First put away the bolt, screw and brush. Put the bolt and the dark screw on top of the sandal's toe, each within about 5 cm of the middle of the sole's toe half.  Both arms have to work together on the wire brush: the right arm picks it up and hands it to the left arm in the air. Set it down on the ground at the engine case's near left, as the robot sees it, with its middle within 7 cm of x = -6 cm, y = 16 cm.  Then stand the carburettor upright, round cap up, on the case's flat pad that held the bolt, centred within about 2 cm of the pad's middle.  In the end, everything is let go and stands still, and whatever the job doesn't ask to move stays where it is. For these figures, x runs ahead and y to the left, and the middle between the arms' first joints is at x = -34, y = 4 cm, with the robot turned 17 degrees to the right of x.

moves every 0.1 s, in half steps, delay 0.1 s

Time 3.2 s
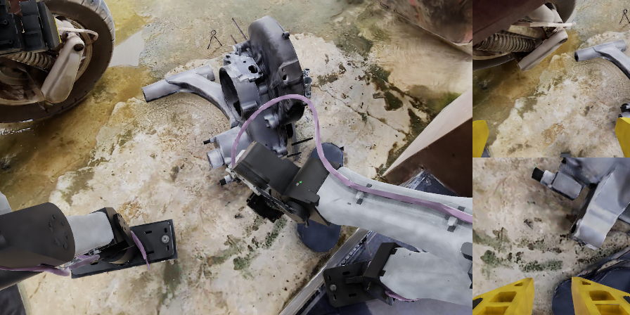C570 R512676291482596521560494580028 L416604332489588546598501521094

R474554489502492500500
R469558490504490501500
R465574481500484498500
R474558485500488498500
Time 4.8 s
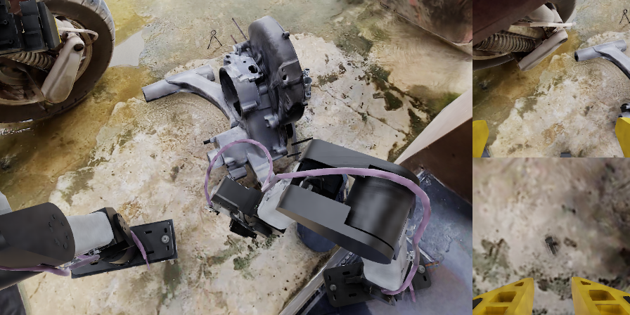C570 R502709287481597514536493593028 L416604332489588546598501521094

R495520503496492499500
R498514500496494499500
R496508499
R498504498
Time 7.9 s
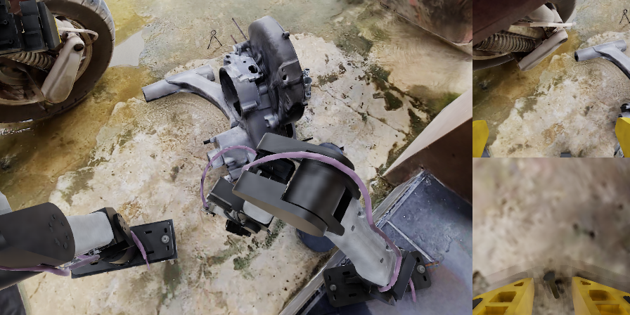C570 R499723289482598511532495595028 L416604332489588546598501521094

R494506501
R498506500
R500506498
R500506498
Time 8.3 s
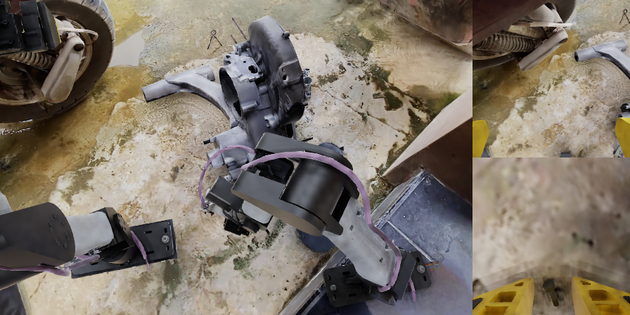C570 R498723289480597512532495595028 L416604332489588546598501521094

R500506498
R502506498
R503506496
R503506496502500500473
R503506496502500500473
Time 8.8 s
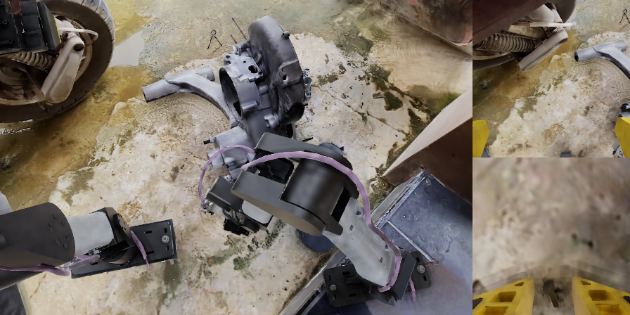C570 R498723289480597511532496595019 L416604332489588546598501521094

R505506497502502498490
R506504499502502498494
R508504500500502498494
R508504500500502498494
R508504500
R509504498
R509506498
R509504498
R508504500
R508504500
R509504498
R509506498
R508494491
R507482483
R511472472498506500494
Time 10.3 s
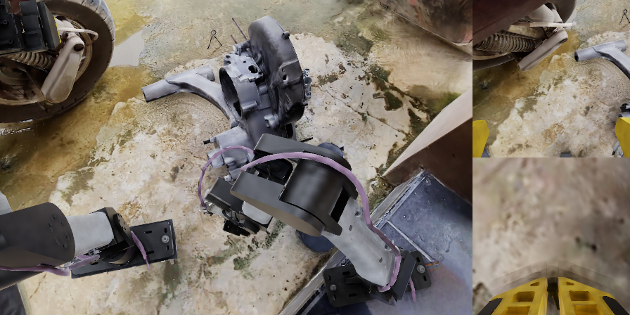C570 R497723289479597512532495595008 L416604332489588546598501521094

R515462464496506499494
R518446467495510503494
R515434474496514509494
R532426480498518512494
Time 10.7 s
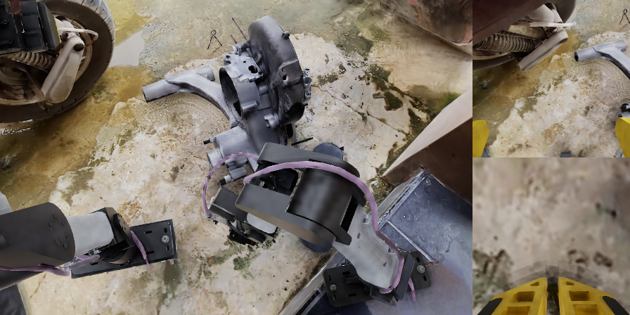C570 R502720283482598510534497594008 L416604332489588546598501521094

R548424483496520511494
R574422498494524511494
R587420512493526513494
R588432529494526511494
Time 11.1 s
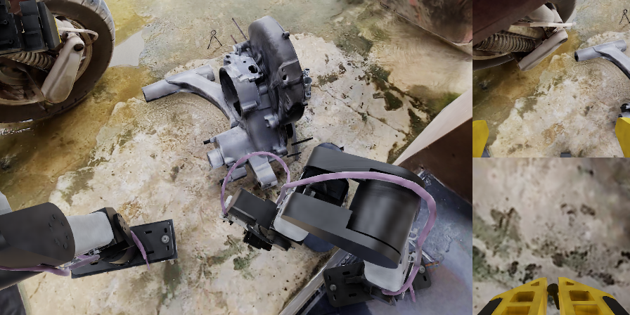C570 R511709281478597511543499590008 L416604332489588546598501521094

R578444529494520509494
R571456525495512507494
R549470509495504505494
R551474512495502505494
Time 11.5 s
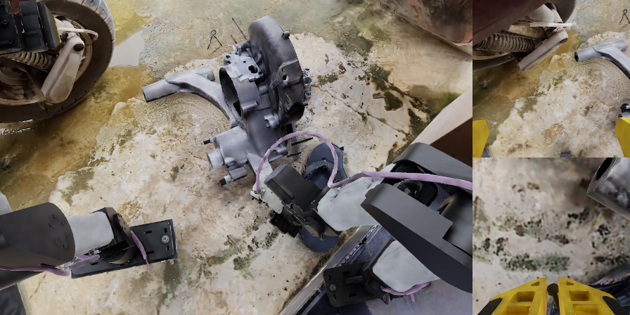C570 R525700288476596514558503581008 L416604332489588546598501521094

R554476518493502507494
R565470531494508509494
R545474519497502507494
R537476519497498507494
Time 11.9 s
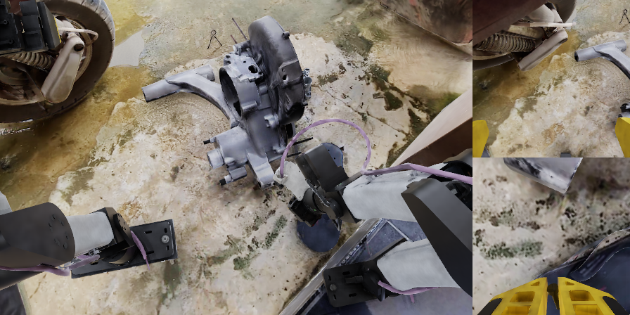C570 R535697293475596514565506576008 L416604332489588546598501521094

R540478528496500509494
R554474549498508512494
R533474539500502510494
R529480538500500510494
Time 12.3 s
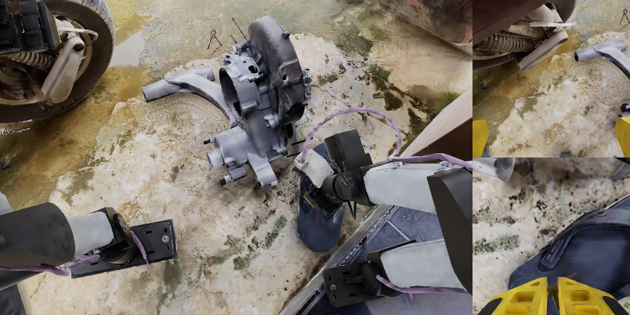C570 R544695299474596514571509570008 L416604332489588546598501521094

R531486538496502511494
R545488553496510511494
R531488542500506510494
R522492545500504512494
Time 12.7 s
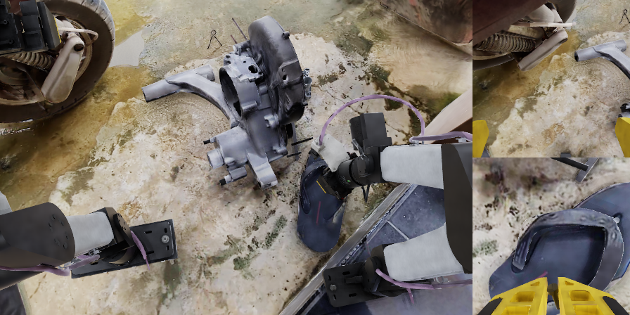C570 R551695307473595515575512565008 L416604332489588546598501521094

R523498551497508514494
R532502569497514516494
R523496553502512513494
R512504553501512514494
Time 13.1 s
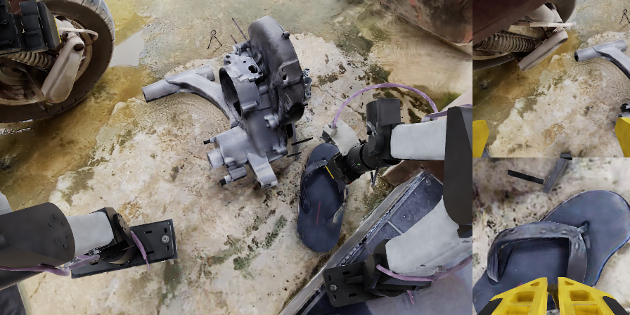C570 R557696316470594515580516558008 L416604332489588546598501521094

R504516556499514516494
R504526568499520516494
R504512554502516513494
R494508544504516513494
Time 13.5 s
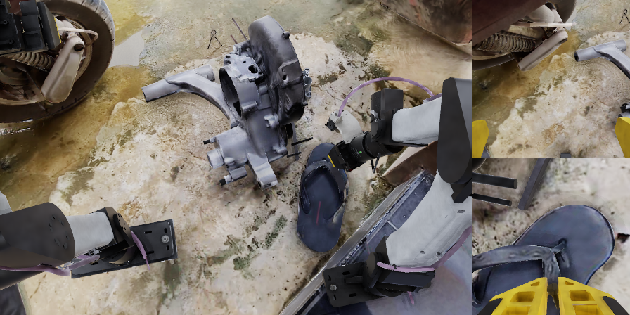C570 R559702323468594514583521552008 L416604332489588546598501521094

R489510539504514513494
R487518536502514513494
R486516534502512513494
R486504530504510511494
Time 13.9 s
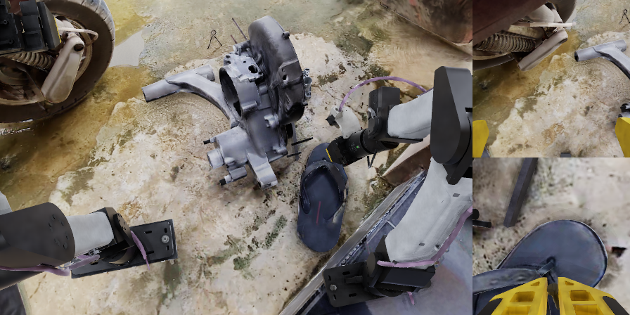C570 R559706327466593515586523546008 L416604332489588546598501521094

R487500526504508509494
R486500522504504509494
R484502519502504509494
R485504517502502509494
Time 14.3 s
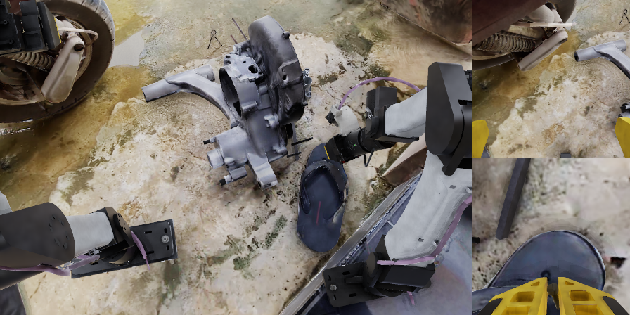C570 R559709330466592517587525543008 L416604332489588546598501521094

R483504515502502509494
R485502515502502509494
R485496514503502507494
R488490512505502507494
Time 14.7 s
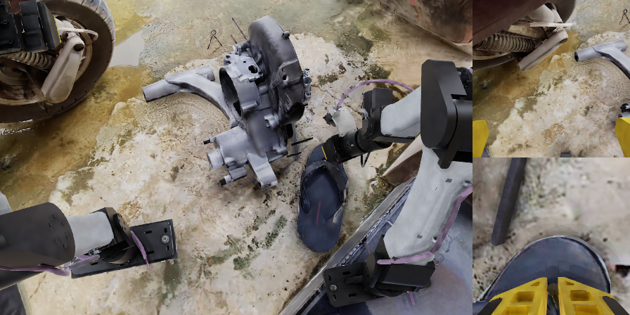C570 R558712331465592517587526541008 L416604332489588546598501521094

R490486512505500507494
R490486510503500507494
R491488506503500507494
R493488507
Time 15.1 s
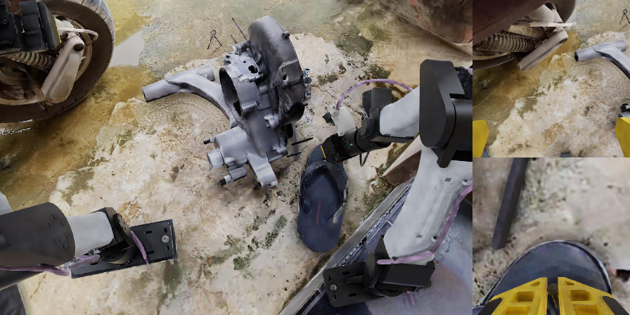C570 R557712331464592518587526541008 L416604332489588546598501521094

R495490505
R497492506
R499492504
R499492504
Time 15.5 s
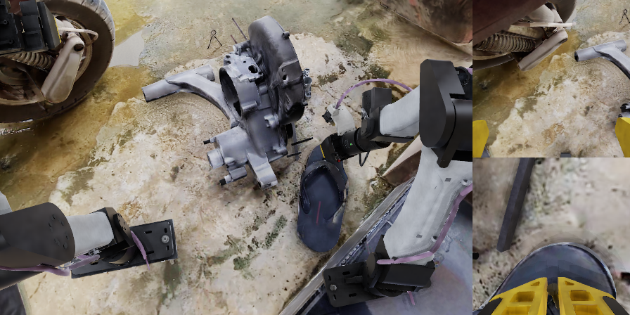C570 R557711332462591518587528541008 L416604332489588546598501521094

R499494504
R501494504
R502494502
R500496502
hold
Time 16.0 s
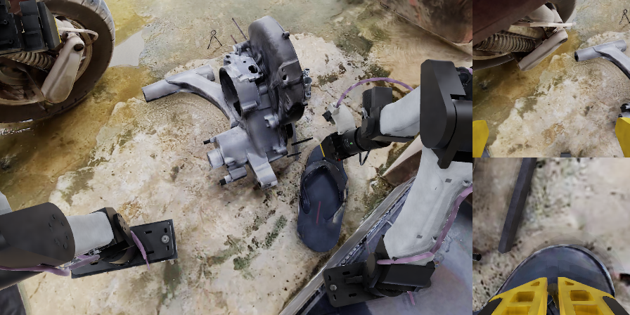C570 R557710332462591519587528541008 L416604332489588546598501521094

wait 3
R500508498
R500514498
R500520498
R500520498
R501526496
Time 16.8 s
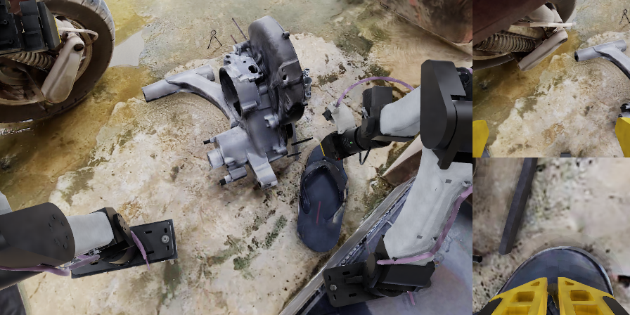C570 R556710333462590520587527542008 L416604332489588546598501521094

R500532492
R500536492
R501538492
R501530494
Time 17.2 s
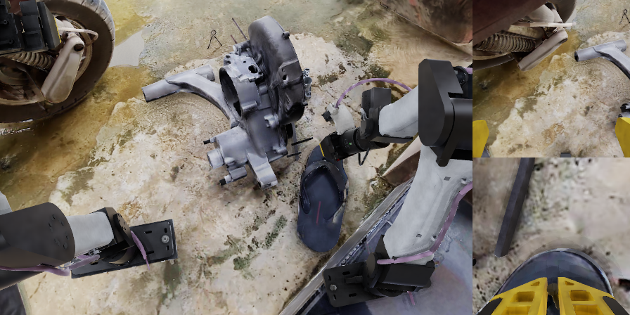C570 R556712333462590520587527542008 L416604332489588546598501521094

R501524496
R501518496
R501518496
R501518494
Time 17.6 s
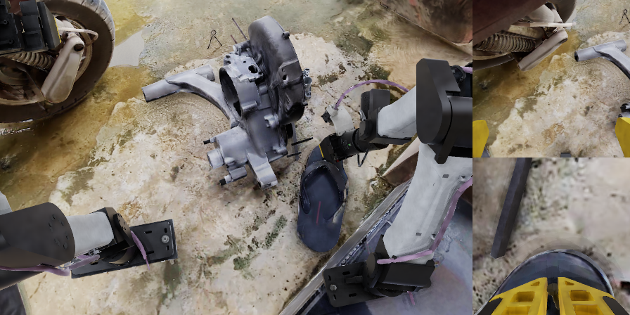C570 R556713333462590520587527542008 L416604332489588546598501521094

R501516494
R501510496
R500500500
hold
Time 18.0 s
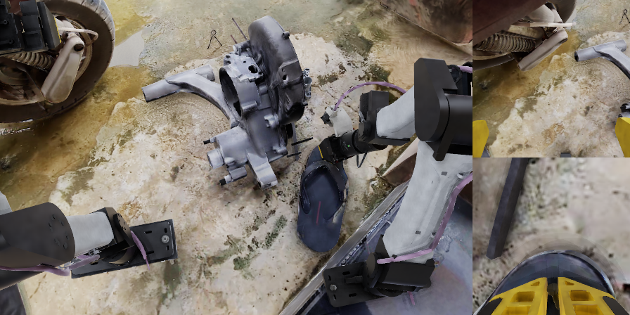C570 R556715332462591519587528542008 L416604332489588546598501521094

hold
hold
R500500500500500500514
R500500500500500500508
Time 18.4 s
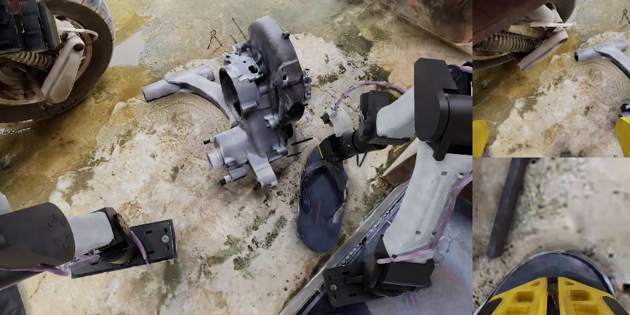C570 R556715332462591519587528541009 L416604332489588546598501521094

R500500500500500500505
R507502503
R506502503
R506502503
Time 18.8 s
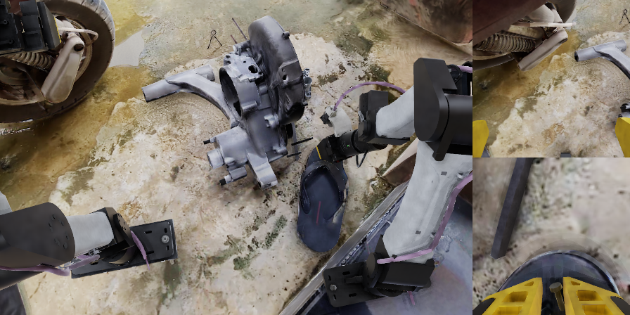C570 R556715332461590518586529542015 L416604332489588546598501521094

R504502503
R504502503
R504502503
R504502501
hold
R506494509
R509486516
R514484525500498500500
R519482530
R518482524497496506500
R513488508490496508500
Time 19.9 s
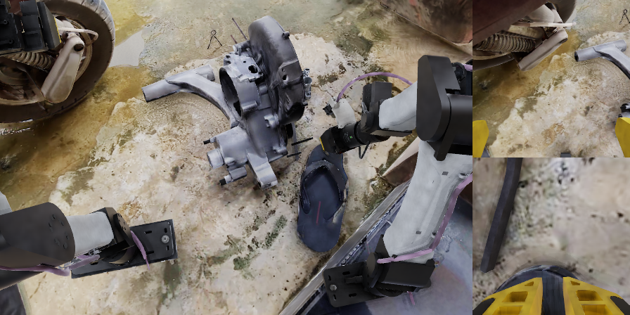C570 R559712339463590522587525542015 L416604332489588546598501521094

R507490503486496512500
R502488502485498514500
R495480507483500517508
R488472512482504519508
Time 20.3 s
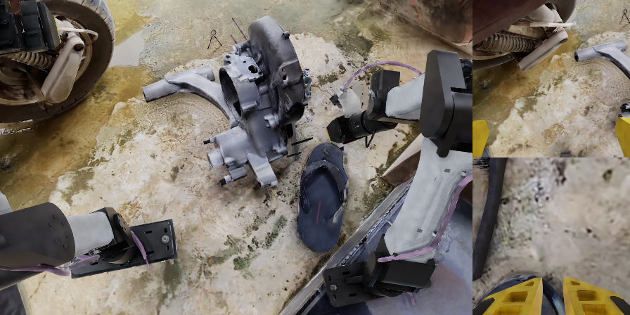C570 R563711345464591521588526540017 L416604332489588546598501521094

R468460516478510522505
R450448517471518525500
R427454511467520522500
R413466500466518520500
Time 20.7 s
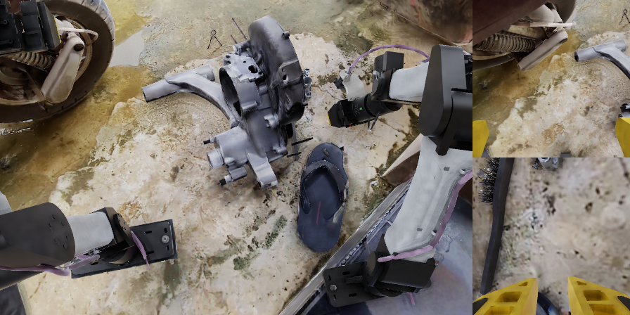C570 R562705353462590520589530534022 L416604332489588546598501521094

R411480487466516516500
R431490479469516515500
R451502479475514512500
R465510481482510511500
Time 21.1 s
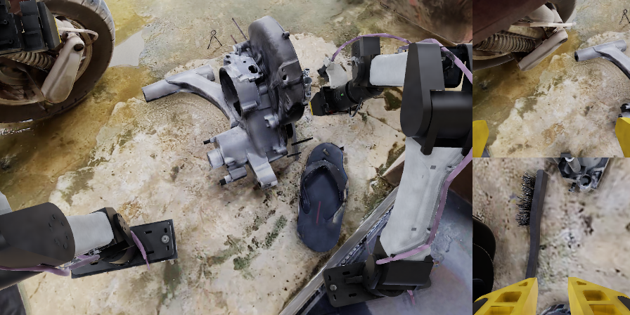C570 R550703356459590513590536526022 L416604332489588546598501521094

R470516484484508509500
R474514489488504508500
R473508493490502508500
R472504495492502509500
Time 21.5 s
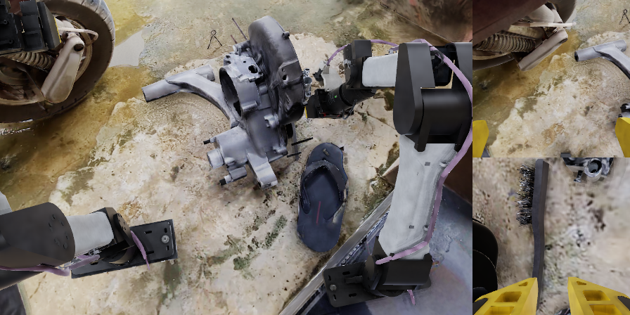C570 R548706354459591509590539519022 L416604332489588546598501521094

R476504496495502507500
R476506496495502507500
R477502494495500507500
R481500492495500507500
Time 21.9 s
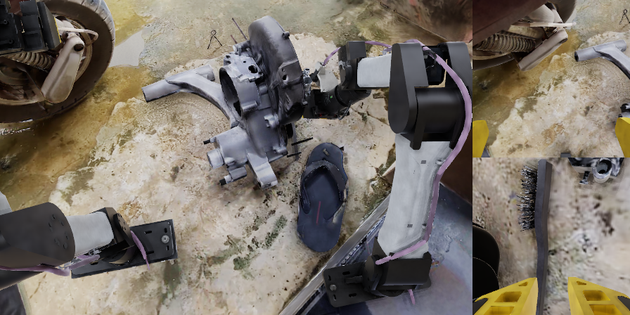C570 R546708355459591509590539518022 L416604332489588546598501521094

R485494493495500507500
R489492494497500507500
R489494494497498507500
R487494492495498507500
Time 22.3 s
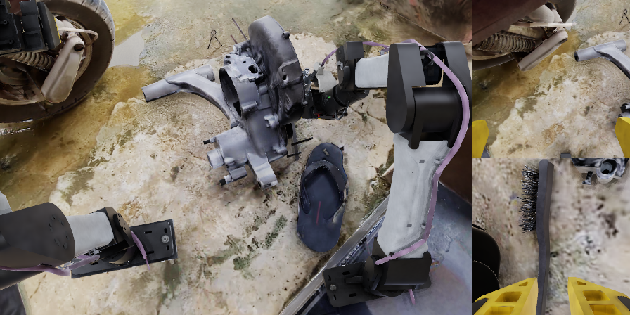C570 R545708355459591509590539517022 L416604332489588546598501521094

R489494492495498507500
R489494492497498506500
R492498490
R495500493
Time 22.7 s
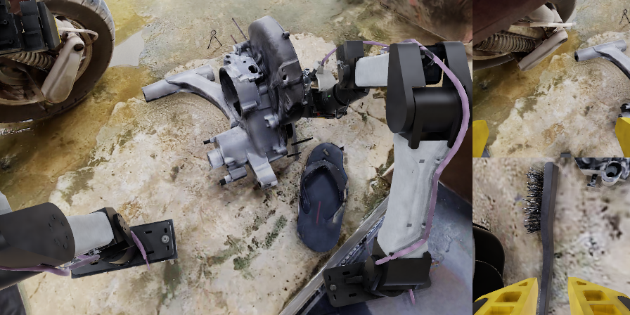C570 R544708355457590508589541518022 L416604332489588546598501521094

R497500493
R499500496
hold
hold
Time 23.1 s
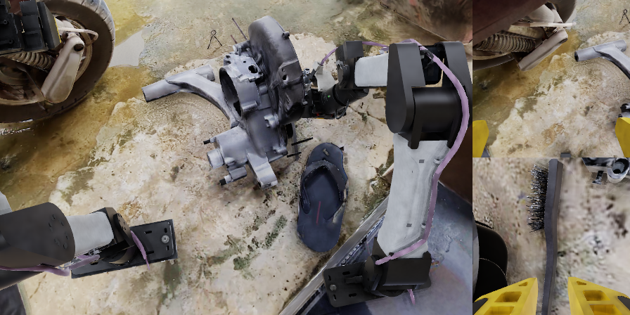C570 R543707355456590507589542517022 L416604332489588546598501521094

hold
R491522496
R483540495
R481546494
R482548497
R487538506
R490532512
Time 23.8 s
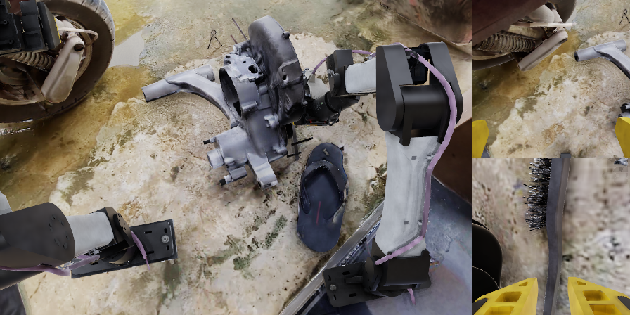C570 R540714352456590505589543518022 L416604332489588546598501521094

R493524513
R493520513
R495516515
R495516517
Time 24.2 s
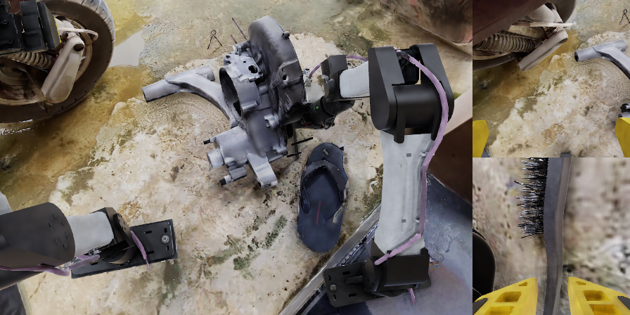C570 R538718352456590505589543518022 L416604332489588546598501521094

R495518517
R493516517
R494512519
R498506520
